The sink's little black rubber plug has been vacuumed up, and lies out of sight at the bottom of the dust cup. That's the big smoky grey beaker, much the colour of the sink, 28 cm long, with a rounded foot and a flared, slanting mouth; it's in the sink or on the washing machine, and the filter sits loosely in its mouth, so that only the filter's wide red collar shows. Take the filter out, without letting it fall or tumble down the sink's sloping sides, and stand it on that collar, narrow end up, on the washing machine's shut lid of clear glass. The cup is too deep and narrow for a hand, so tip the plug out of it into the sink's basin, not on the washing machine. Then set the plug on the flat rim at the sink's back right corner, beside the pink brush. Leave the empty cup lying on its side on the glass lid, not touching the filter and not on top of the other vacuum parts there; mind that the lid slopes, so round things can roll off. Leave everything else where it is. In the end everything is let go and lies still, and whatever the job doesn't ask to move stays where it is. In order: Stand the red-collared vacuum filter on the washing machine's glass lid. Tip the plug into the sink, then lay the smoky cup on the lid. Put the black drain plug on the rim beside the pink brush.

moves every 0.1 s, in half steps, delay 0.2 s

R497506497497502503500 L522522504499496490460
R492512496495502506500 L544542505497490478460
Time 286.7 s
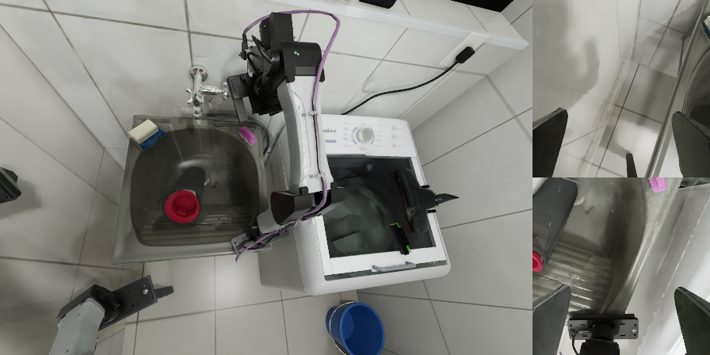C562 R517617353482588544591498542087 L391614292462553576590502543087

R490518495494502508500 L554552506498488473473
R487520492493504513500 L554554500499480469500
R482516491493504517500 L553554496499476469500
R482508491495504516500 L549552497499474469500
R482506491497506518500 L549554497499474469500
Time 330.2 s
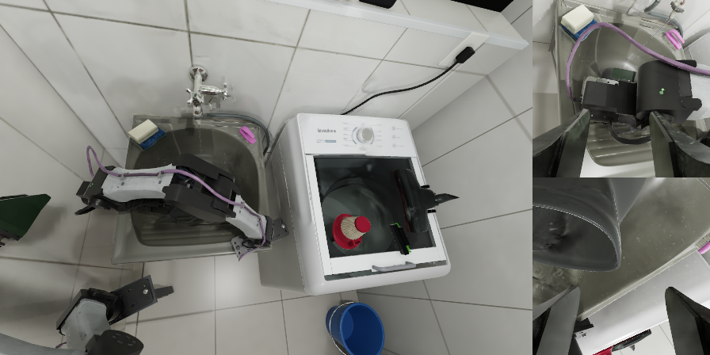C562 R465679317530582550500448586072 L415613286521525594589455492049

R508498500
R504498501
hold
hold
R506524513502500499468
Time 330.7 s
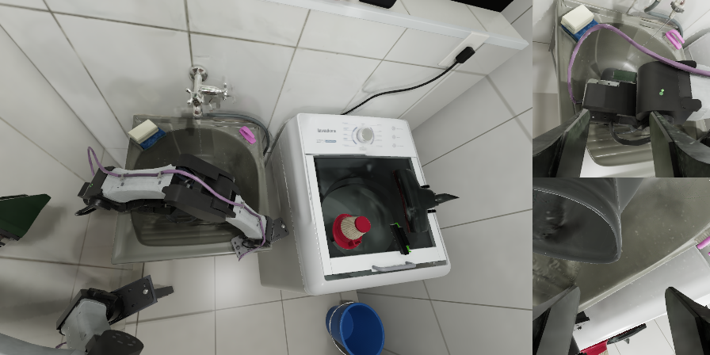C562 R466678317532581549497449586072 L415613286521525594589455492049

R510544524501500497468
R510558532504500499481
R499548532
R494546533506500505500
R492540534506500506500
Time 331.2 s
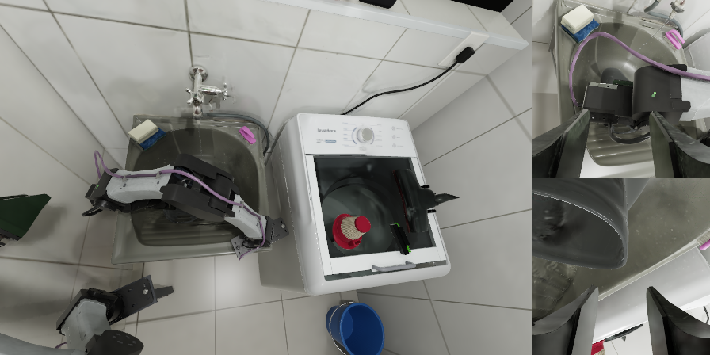C562 R469682317535580548495451587040 L415613286521525594589455492049

R494540533508500506500
R497538532508500504500
R495532531508500504500
R495528531509500503500
R495526531509500503500
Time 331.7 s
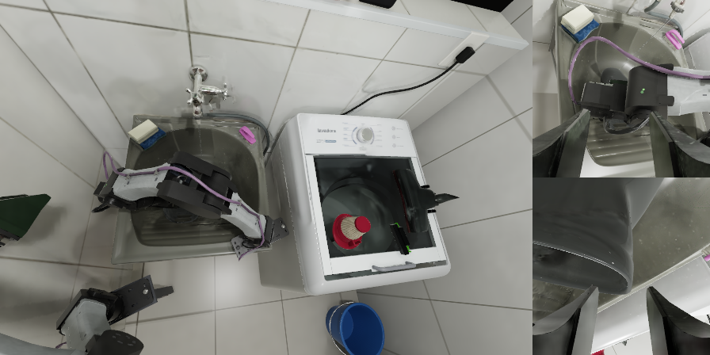C562 R470688320535581547495451587040 L415613286521525594589455492049

R499526530509500503500
R499526530509500503500
R498520526509500503500
R495516525509500503500
R496510522509500503500
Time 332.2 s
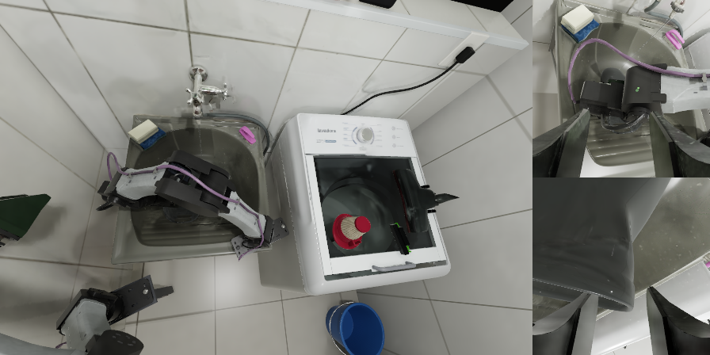C562 R470691322535581547495451587040 L415613286521525594589455492049

R496510522509500503500
R496510520509500503500
R498508520509500503500
R499508517507500502500
R498504513
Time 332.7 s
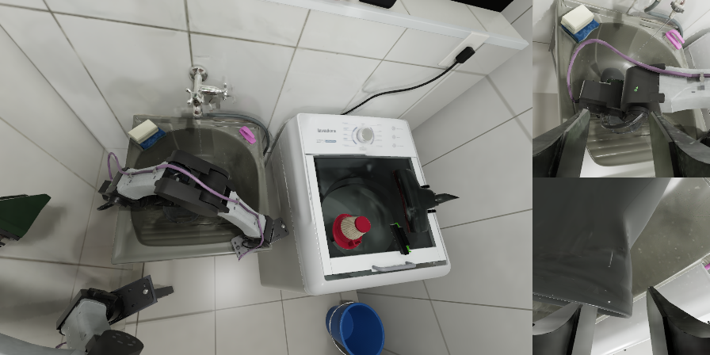C562 R470693323534580549495450586040 L415613286521525594589455492049

R496502508
hold
hold
hold
R499500498500500500460
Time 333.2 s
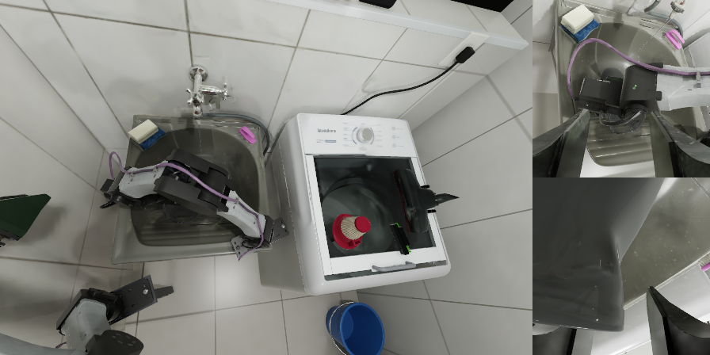C562 R470693325534579550495448585040 L415613286521525594589455492049

R499500498500500500460
R499500498500500500479
R501498496500502500491
R503498495498502501491
R503498497498502501491
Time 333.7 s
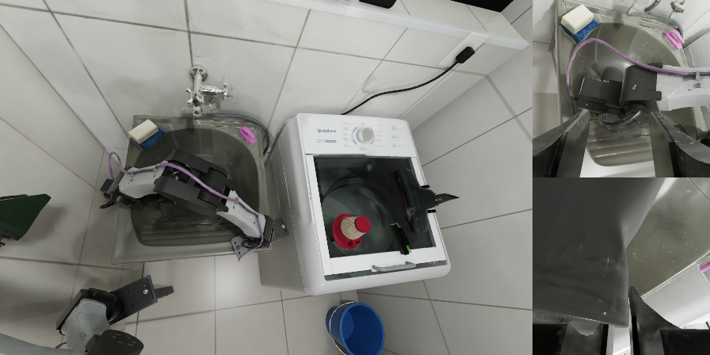C562 R469693325533579551495447585010 L415613286521525594589455492049

R503498497
R501498497
R501498496
R501498497
R501498497
R501498497
R501498497
R501498497
R501498497
R501498497
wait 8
R501474496506498500491
R502450493511498501491
R519412481516490505491
R529376472523482512491
R538348467531470520491
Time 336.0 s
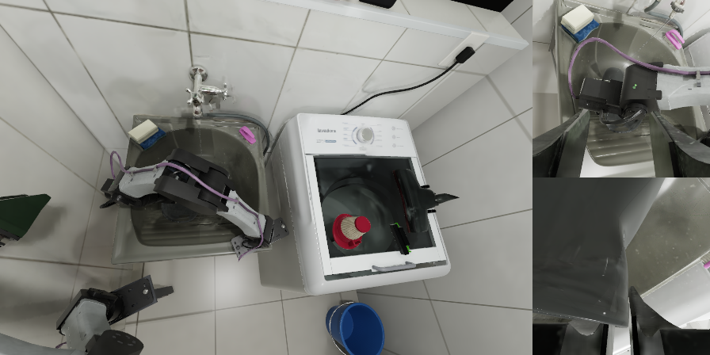C562 R471692324535579550497448585010 L415613286521525594589455492049

R542340472536466522491
R538350488541462523491
R531360499543462524491
R516374512544462526491
R504382520544460528491
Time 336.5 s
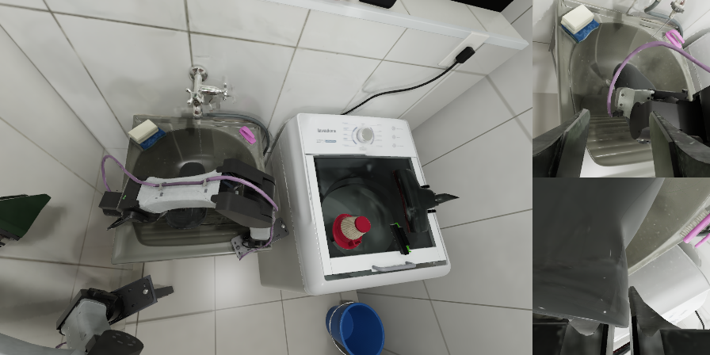C562 R478668314515579560492441580010 L415613286521525594589455492049

R488392529545460530491
R475400533546460534491
R456408539546460540491
R440410542546462546491
R426414546546464553491
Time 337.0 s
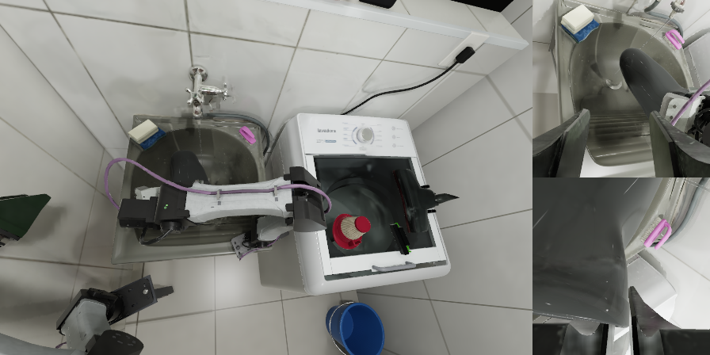C562 R483651314487571570484429569010 L415613286521525594589455492049

R417412549545466557491
R412412555544470562491
R411406557544474566491
R407404556541474571491
R403400551538472576491
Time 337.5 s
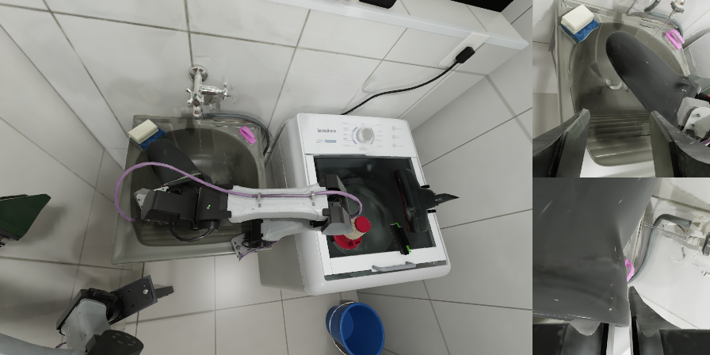C562 R478648319461558571481419556010 L415613286521525594589455492049

R403394551540472580491
R404386549541472584491
R420380538535478577491
R424372538538478582491
R428368539542476587491
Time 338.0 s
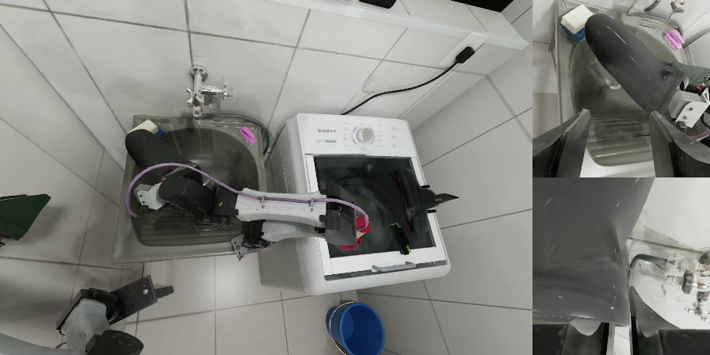C562 R469650327442544568487412546010 L415613286521525594589455492049

R438366536546476588491
R446364534549474591491
R456360526545478584491
R464354520541484579491
R473350513539488572491
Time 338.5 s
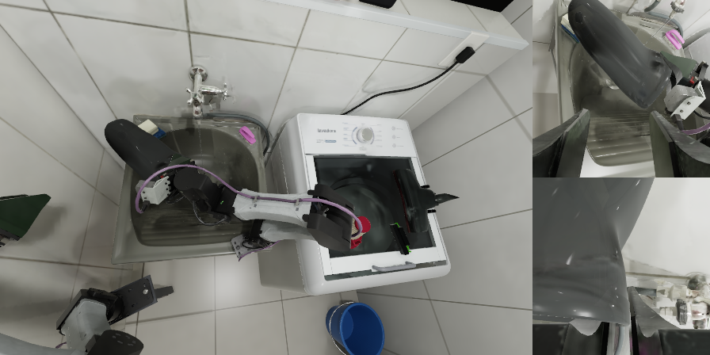C562 R461651333427526563499407538010 L415613286521525594589455492049

R479350507535492565491
R486354502531496559491
R499358504539494565491
R511358507547490571491
R520358504549490571491
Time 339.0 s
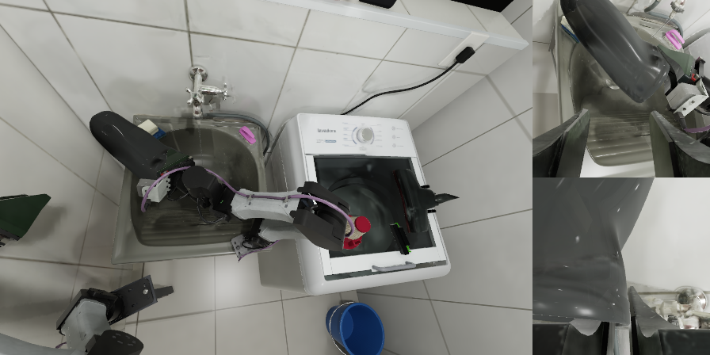C562 R458648334421515560507406534010 L415613286521525594589455492049

R514352498544492566491
R508338491541492565491
R504340492538496561491
R515350493537498558491
R523360493538498555491
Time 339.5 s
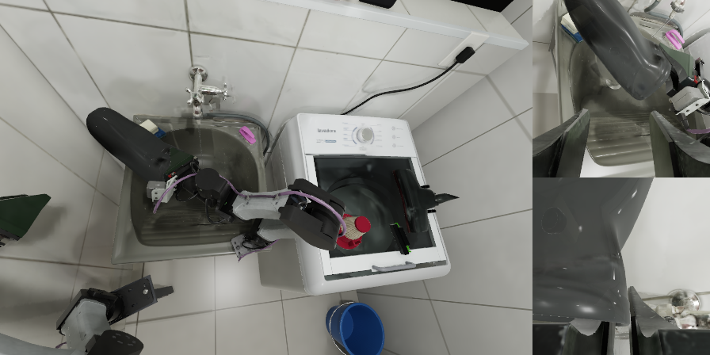C562 R459647335417504556515405528010 L415613286521525594589455492049

R529364491538498555491
R531364490540498555491
R530360489540498555491
R532358488541498556491
R532362488540498555491
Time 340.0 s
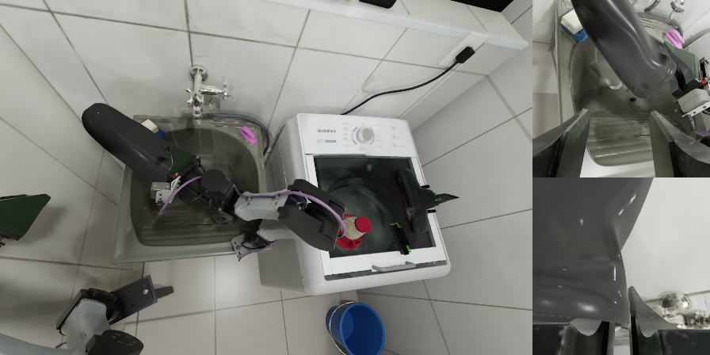C562 R461644334416496554520405524010 L415613286521525594589455492049

R528368489537500551491
R524370488534500548491
R522374489531502547491
R524376488531502547491
R524376490531502547491
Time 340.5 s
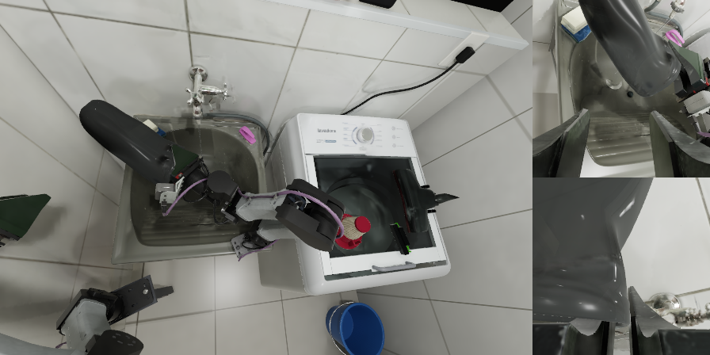C562 R462642334415491552523405521010 L415613286521525594589455492049

R524380490529502545491
R522388491526502544491
R522398491523502541491
R520408492520502538491
R518420492516500533491
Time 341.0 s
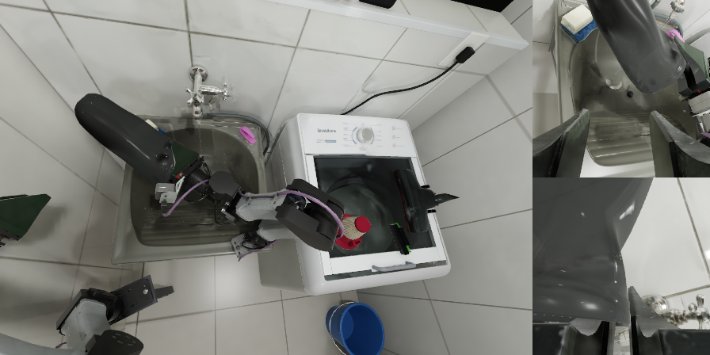C562 R462637334416483551528405515010 L415613286521525594589455492049

R517432493515500527491
R515442493512500524491
R513450494511500522491
R511456495508500518491
R510466497506500513491
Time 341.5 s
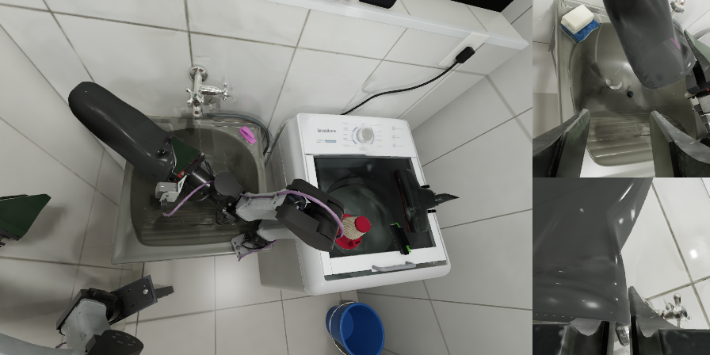C562 R463632334417475550535407511010 L415613286521525594589455492049

R506480498502500508491
R504490499
hold
hold
R498504501
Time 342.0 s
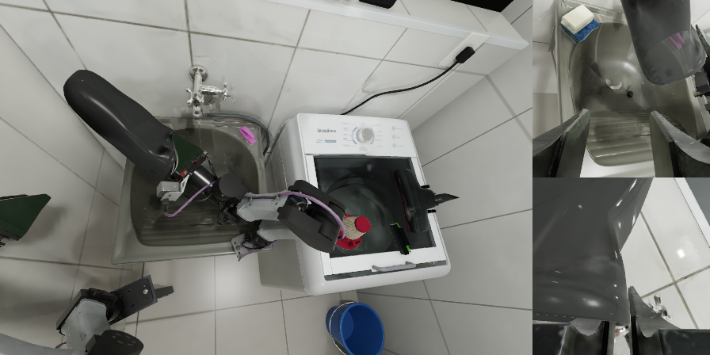C562 R464626333420467550542410508009 L415613286521525594589455492049

R498504501
R498504501
R498504501
R498504501
R498504501
R515462487500506513491
R530422476501512525491
R549386470502518535491
R557372474502524539491
R563376489499532536491
R565386499495536531491
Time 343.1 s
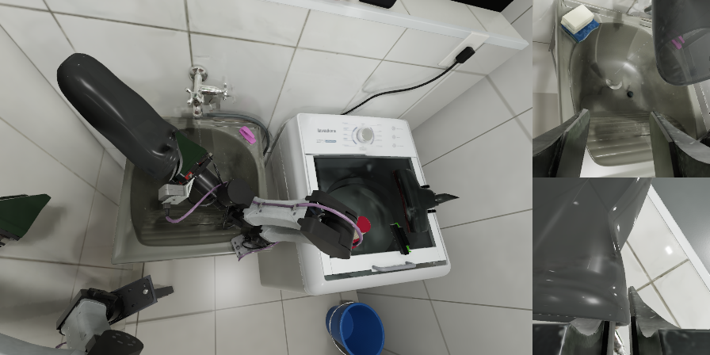C562 R470613327426454550555417505009 L415613286521525594589455492049

R571398507493540525491
R576404514493542523491
R582414521494544521491
R585422524495544518491
R584438526497540518491
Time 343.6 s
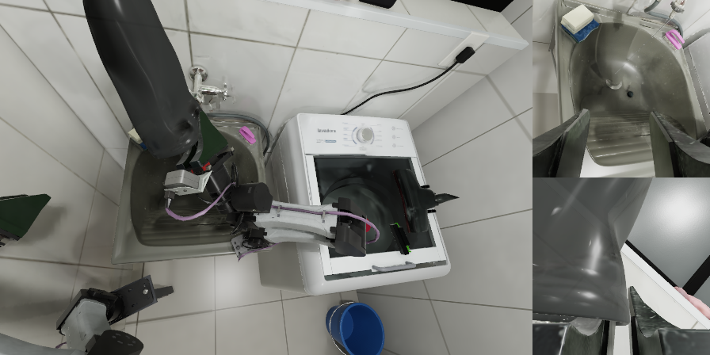C562 R487586326457435563578438490009 L415613286521525594589455492049

R582448527497538516491
R567462525497532511491
R561472527498530507491
R560478530498530507491
R551484528497528503491
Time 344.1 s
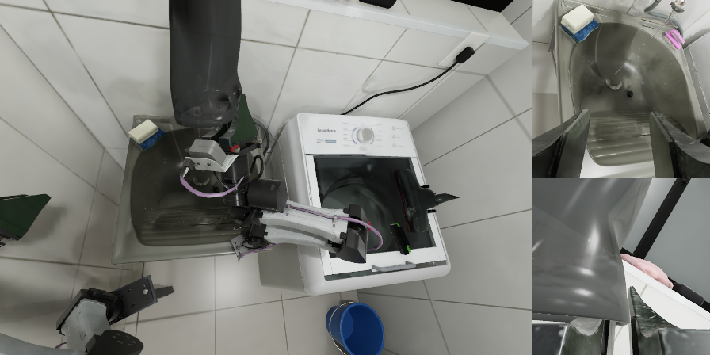C562 R505576330484432571583452473009 L415613286521525594589455492049

R551490528497524505491
R551496530497522505491
R546500534495520506491
R542510535494518506491
R537520539491516505491
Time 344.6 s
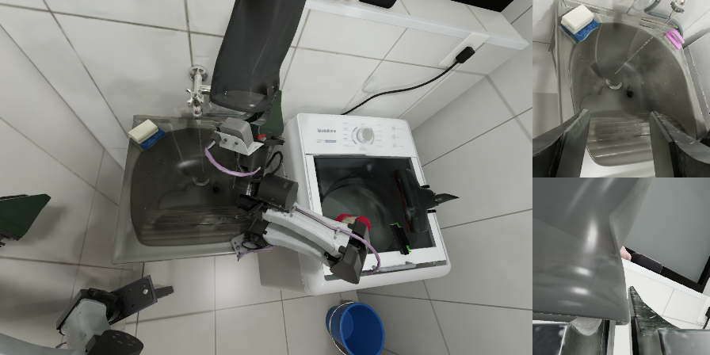C562 R523574335510431572580462454009 L415613286521525594589455492049

R536524541489514504491
R536536543487514504491
R536546547482512503491
R531554553478510503491
R530566556473510502491
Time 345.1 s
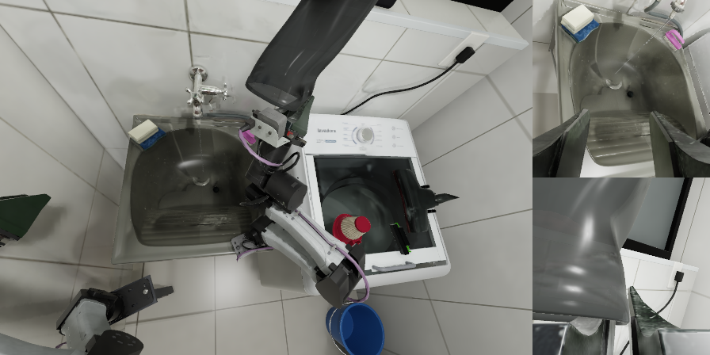C562 R541575336534433566575478438009 L415613286521525594589455492049

R529576560470508505491
R531580559468508506491
R536586560465508509491
R540588555466508513491
R543588551467506515491
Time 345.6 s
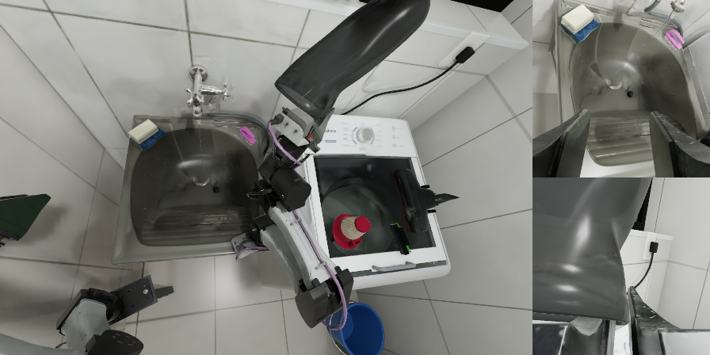C562 R557582337554441560567486427009 L415613286521525594589455492049

R546594546466506517491
R550598545464506520491
R547600544462504520491
R550602539463504524491
R551602534464502526491
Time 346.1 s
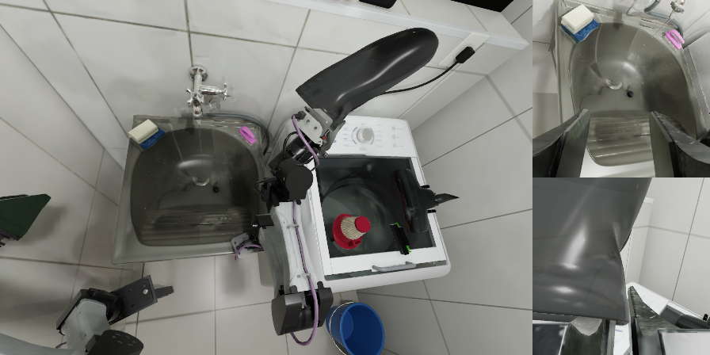C562 R569591338568453557559488420009 L415613286521525594589455492049

R547596531468500525491
R548592527468500527491
R546586521471498528491
R544578520474498529491
R526556521482494522491
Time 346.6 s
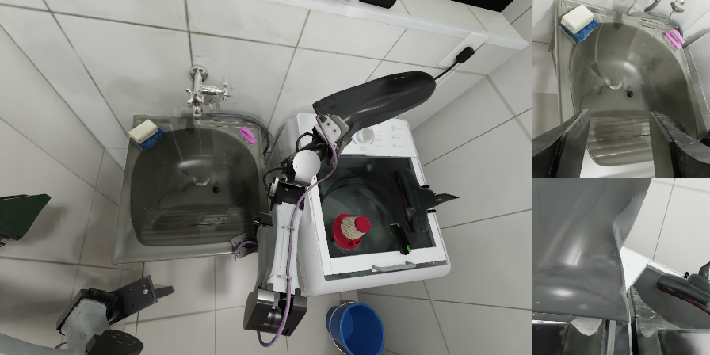C562 R583606336581471552550486415009 L415613286521525594589455492049

R519540519488492521491
R517536520487492519491
R522532516486496517491
R519528515488496516491
R516524516490496514491
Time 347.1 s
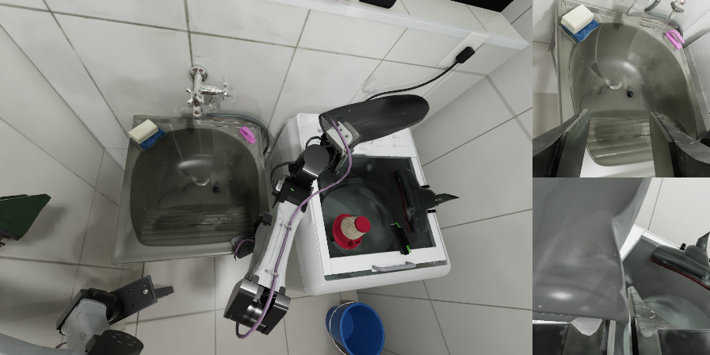C562 R589615335585485550548485414009 L415613286521525594589455492049

R511518515493496513491
R510514513495496510491
R512510511495496510491
R513508508495498510491
R510506512497498509491
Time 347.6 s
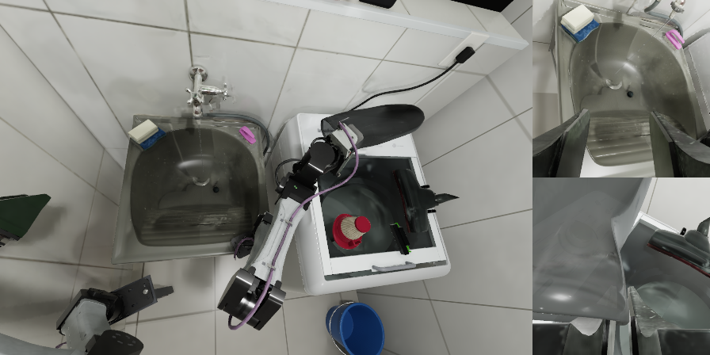C562 R593620334587493549548483414009 L415613286521525594589455492049

R504502513498496507491
R502500514497496505491
R502496512
R504496511
R504494511
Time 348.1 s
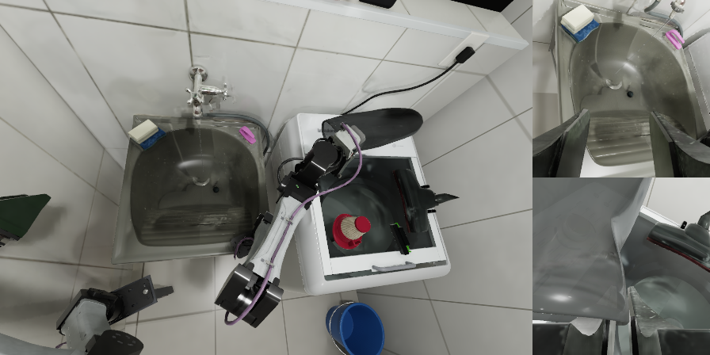C562 R594622334587496549548483414009 L415613286521525594589455492049

R503496510
R500498506
hold
hold
hold
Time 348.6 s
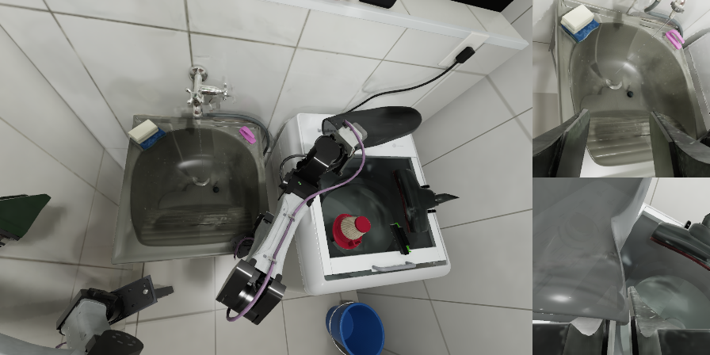C562 R595622336586498550549483415009 L415613286521525594589455492049

hold
R500496500
R500496500
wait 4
R509516482499512511491
R521536466494522521491
R529556453491532530491
R536574441486540536492
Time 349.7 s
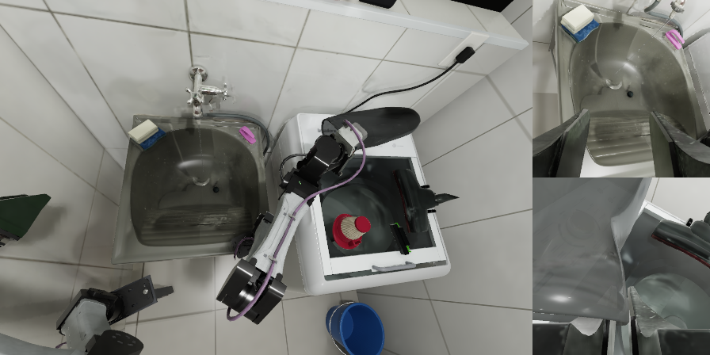C562 R595622336587501550549485414009 L415613286521525594589455492049

R533590439484542536491
R528596443484538536491
R519588448486532529492
R513574454489528524492
R511556461493524517491
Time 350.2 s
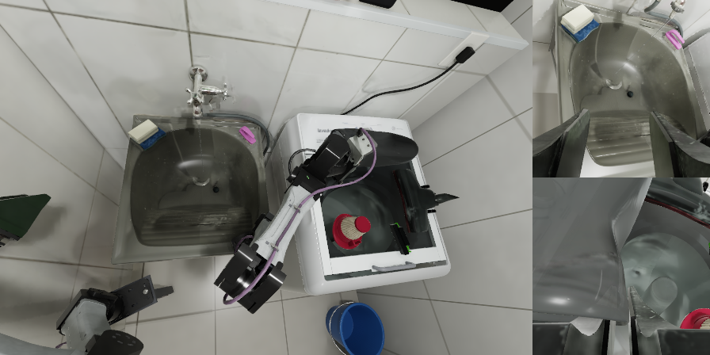C562 R601636328592523531535486407009 L415613286521525594589455492049

R510552465493522513492
R508552466491520511492
R506548467491520511492
R506550467488518510492
R504552465488518510492
